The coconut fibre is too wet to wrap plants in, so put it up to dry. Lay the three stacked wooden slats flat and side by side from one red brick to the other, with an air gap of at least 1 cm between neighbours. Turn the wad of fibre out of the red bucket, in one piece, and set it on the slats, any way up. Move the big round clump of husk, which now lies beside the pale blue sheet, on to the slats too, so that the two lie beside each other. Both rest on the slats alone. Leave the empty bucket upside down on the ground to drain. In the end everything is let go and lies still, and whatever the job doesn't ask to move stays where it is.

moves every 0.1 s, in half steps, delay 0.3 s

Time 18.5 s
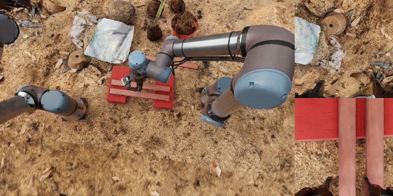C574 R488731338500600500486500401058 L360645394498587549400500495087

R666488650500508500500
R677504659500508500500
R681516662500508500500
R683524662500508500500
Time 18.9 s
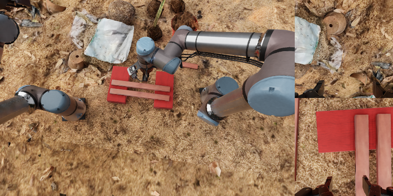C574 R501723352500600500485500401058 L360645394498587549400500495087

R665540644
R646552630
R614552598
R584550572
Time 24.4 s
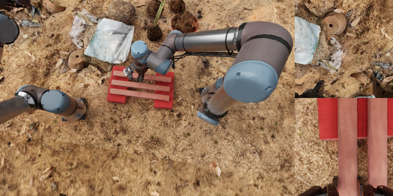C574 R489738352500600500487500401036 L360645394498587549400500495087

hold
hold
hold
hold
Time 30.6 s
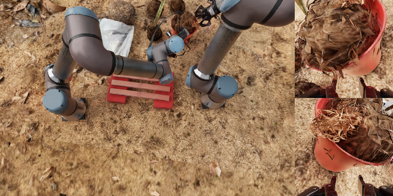C574 R575736450435576498446455571041 L541736421508575565565546439042

R489502491 L507502507
R491500493 L507502505
R493498495 L506502503
R494498495 L504502502
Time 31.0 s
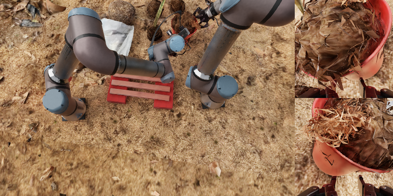C574 R573737449434576498446455571041 L542737422508575565565546439042

R493498495
R493498493
R493500493
R493500493
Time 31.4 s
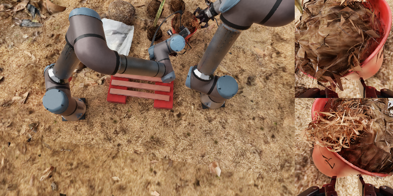C574 R573737449435576498446455571041 L543738423508576565564546439042

R493500493
R493500493
R493500493
R493500493
R493500493
R493500493
R493500493
R491500493 L504498500
R491500491 L504498502
R491492491 L504490500
R491482491 L504482500
R489464487496500498500 L504462498496500496500
R490448485493500495500 L504444496495500493500
R492418481487498490500 L505408493489500487500
R491394477483498486500 L505384489486500482500
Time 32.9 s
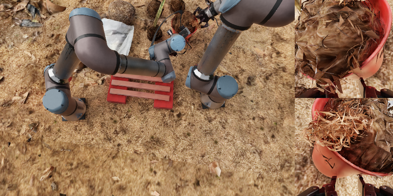C574 R573736449435576499446455571042 L543738423508576565564546438042

R491382475480498486500 L506372487482500480500
R491378475478498483500 L506366487482500480500
R492398479482498486500 L505386491484500482500
R492418483485498488500 L505406493487500486500
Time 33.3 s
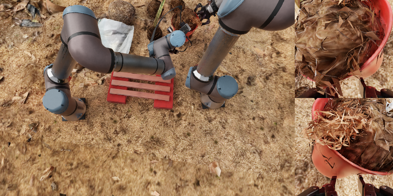C574 R573726448438579495444461573042 L543728422511578561566540437042

R492446485489498493500 L506434497491500489500
R491468489492500497500 L506456499495500493500
R491484489 L506472501
R491492491 L504480500
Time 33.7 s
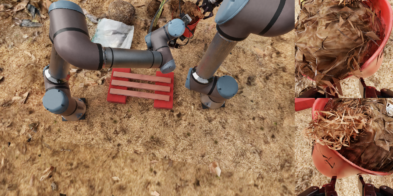C574 R573714447443582490442469575042 L543716420516582556568532434042

R491496491 L504486500
R491498491 L504486500
R491498491 L504488500
R491498491 L504488502
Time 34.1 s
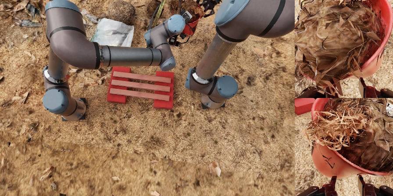C574 R573713446444582489442470576042 L543714420517582554569530434042

R491498491 L504488502
R491498491 L504488502
R491498491 L504488502
R491498491 L504488502
R491500491 L504488500
R491500491 L506488501
R491500491 L506488501
R488498484498496498500 L503490492501500494500
R482496478496494496500 L500490484499498492500
R469494454493490489500 L491490457498492486500
R457490435490486483500 L482492433494488481500
R440484407487478474500 L470492398489480473500
R427482381486474468500 L459494370486476466500
R413480363482470462500 L451494349484470460500
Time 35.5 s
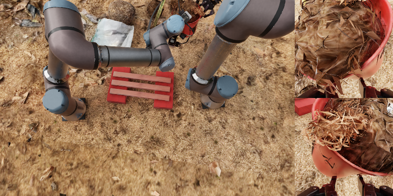C574 R572712444447584487439473575042 L542714417518582554571527435042

R406480352481466458500 L444492337483468456500
R397482347481464456500 L441492332481466454500
R391484344479464455500 L437492332481466452500
R387486346479464453500 L433492333479464451500
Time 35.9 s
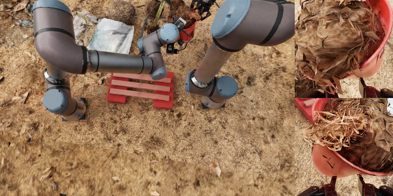C574 R563710432461589477429487569042 L537714402524582551580513442042

R383488346479464453500 L430492335479464451500
R377490347479464453500 L428490339479464451500
R373490346479464453500 L424490342481464452500
R369494348479462453500 L421490348481464452500
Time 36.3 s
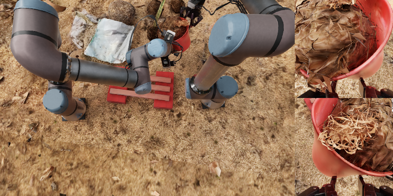C574 R550708414482592465419506558042 L530714381533581549588492454042

R364498349477462451500 L418488352481464452500
R362500351477462451500 L416488357481464452500
R358502351477464451500 L413488361481462452500
R356506351477464451500 L411488363481464452500
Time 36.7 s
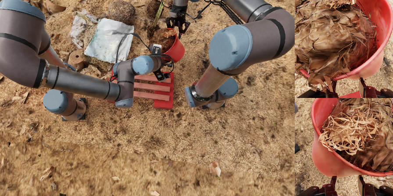C574 R535707398506590457415527545042 L521713361541578547591471469042

R356508349479464451500 L409488367481464452500
R356510349479464453500 L408486369481464452500
R358510349479464453500 L408486371481464452500
R375516365481468456500 L419492386485468454500
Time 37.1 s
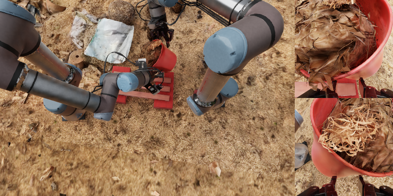C574 R520707384527584453416545531042 L512712345548574548587454483042

R391522379483474458500 L427500401487474456500
R416528404486480462500 L442512425490480461500
R436534424488486464500 L456520445494486465500
R455540440492492469500 L466530462497490470500
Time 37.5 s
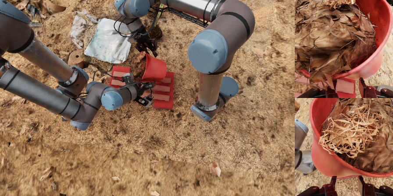C574 R504708369549573452423562515042 L502711329555568549578437500042

R467544452494494469500 L475536473499492472500
R476542463497496473500 L480538484501494476500
R483540470497498475500 L485538488503496478500
R491528477498500484500 L491528495502498484500
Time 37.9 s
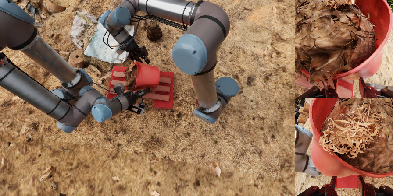C574 R495713360563561452433574506042 L496714320562560551566425508042

R494518481497500490500 L494518501503498490500
R496510483499500494500 L496510504503500494500
R498504486 L497506506
R499502488 L497502508
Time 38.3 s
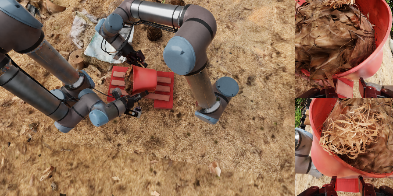C574 R493718358569555453440580506042 L495718318566555552560420509042

R499500488 L497500508
R499500488 L497500508
R499500490 L497500508
R499500490 L497500508
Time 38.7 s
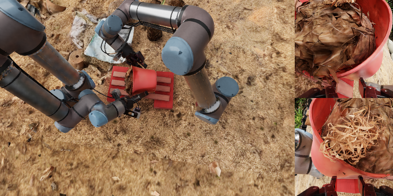C574 R493718357569554453441580506042 L495718317566554551559419509042

R499500490 L497500508
R499498490 L497500508
R499498490 L497500508
R499498490 L497500508
R499498490 L497500508
R499502494 L498502502
R498504500 L498504498
R497506506499502512500 L497506492501498512500
R496508514499502522500 L496506483499498524500
R496506516502504551500 L494504483494496550500
R498502520504504573500 L492500483490494571500
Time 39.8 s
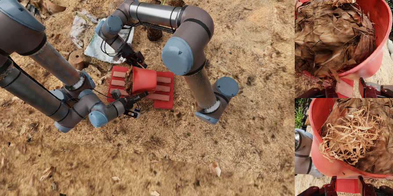C574 R493718357569554453441580506042 L494719317566554552559419509042

R496500514506504591500 L491498487487492591500
R497500510504504603500 L491496491486492603500
R495498506503504611500 L491498495487492609500
R496498504503504613500 L491500495489492613500
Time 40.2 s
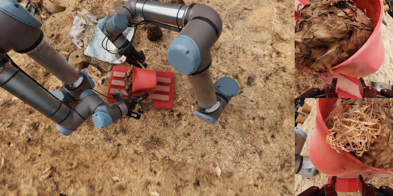C574 R492720359555568452425566507042 L494720315552568552574434512042

R496498502503504615500 L490500497491492614500
R496498502501504617500 L492500497493494616500
R494496501501502617500 L492500497493496616500
R494496501501500617500 L492500499495498616500
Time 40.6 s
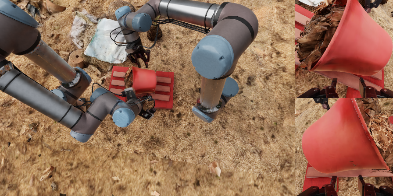C574 R492720360523584452406532510042 L494720314520584550594469516042

R494494499501500617500 L492498499492500618500
R494492499501498617500 L492498499492502618500
R494492497501498615500 L492496503493504614500
R494492497501498611500 L493496505491504612500
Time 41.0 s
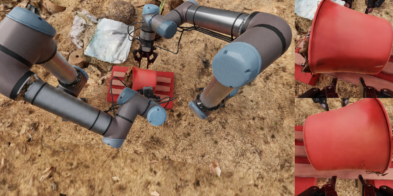C574 R491720360476583451403478511042 L493720314472583548596522518042

R495494493501498593500 L493498509493504592500
R497498490501496575500 L495498509493504574500
R498498486500496550500 L497498512496504550500
R500502482499496530500 L497500512499504530500
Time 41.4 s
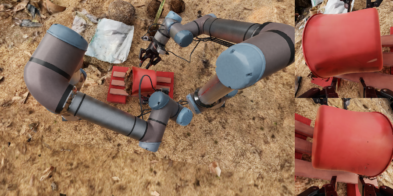C574 R490720360445566449420441510042 L492720314441566547579559516042

R500502482498498516500 L497500512498502516500
R500502484499498508500 L497500512499502508500
R502502486 L499500512
R501500488 L499500510
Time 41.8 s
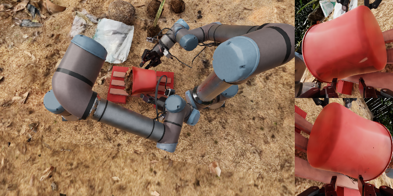C574 R490719359431550449437423509042 L491720316427550547562577514042

R501500490 L499500506
R501500492 L498498504
R501500494
R501500494
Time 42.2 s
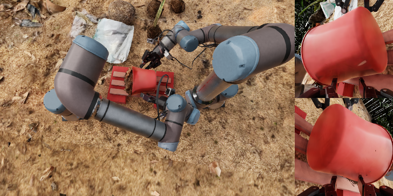C574 R490719357430549448438422509042 L491720317427549547561578513042

R501500494
R501500494
R501500494
R501500494
R501500494
R501500494
R501500494
R501500494
R501500494
R501500492 L498498504
R501500490 L497498506
R499492490499500494500 L497490508500500496500
R499484490499500488500 L495482507501500490500
R491468491499500470500 L489466509501500472500
R485454494501500456500 L483454510503500456500
R472450495501502440500 L473450511503500440500
R464450498502502430500 L464450512504500428500
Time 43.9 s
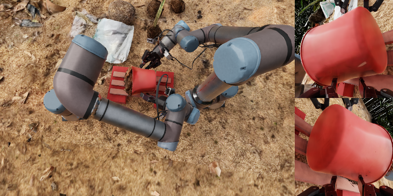C574 R490718357431551449436423509042 L491719317428551547563577513042

R456454497503502422500 L456456513503500422500
R452460498503502418500 L450462514503500418500
R448466498504500416500 L448468514503500418500
R448470498504500416500 L446470516504500416500
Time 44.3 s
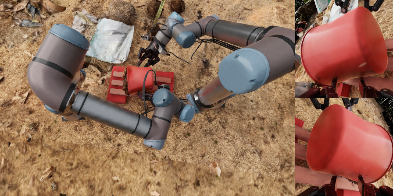C574 R486712358446567450419442509042 L488713318443567547580558514042

R448472496504498416500 L446474516504500416500
R448476496502498416500 L446476516504500416500
R450480496502498416500 L448482514502500416500
R450486496502498414500 L450486514502500416500
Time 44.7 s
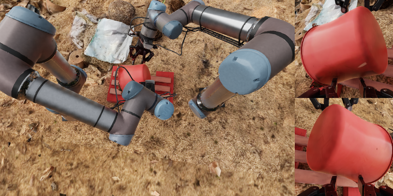C574 R481709359468581451406468509042 L483710319466581548594531514042

R454492495502498414500 L452492515502500416500
R456496495502500414500 L454498513502500416500
R460498495502500414500 L460500512502500416500
R462498494502500416500 L462502512502498416500
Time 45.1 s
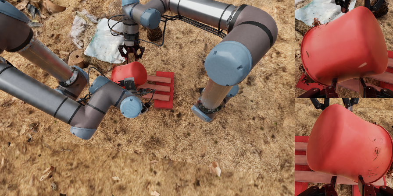C574 R475706360498587452400503508042 L477707320496587549599497515042

R468482494501500424500 L469486510503500422500
R473466493500500430500 L473470509504500430500
R483428492498500449500 L479432510504500450500
R489396491498500468500 L481398510504500468500
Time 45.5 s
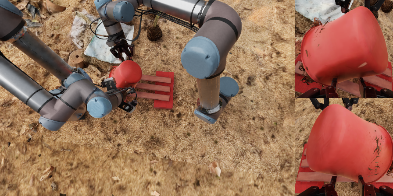C574 R469706361532582452409541509042 L471706321529582549590459515042

R495370489498500482500 L487372511504500482500
R499354488497500490500 L489352509503498492500
R501344488 L493346509
R504340486 L495342507
